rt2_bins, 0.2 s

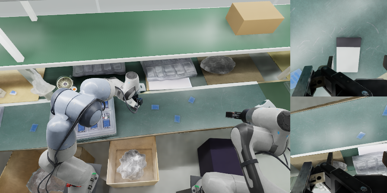R 345 -444 399, 47 0 -88, -1 100 0, 88. L 541 147 60, 1 0 -100, 43 90 0, 88. Camera -99 19 1221, 52 3 -85, 11 -99 3

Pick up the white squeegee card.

0 128 128 128 128 128 128 0 131 124 128 127 129 126 0
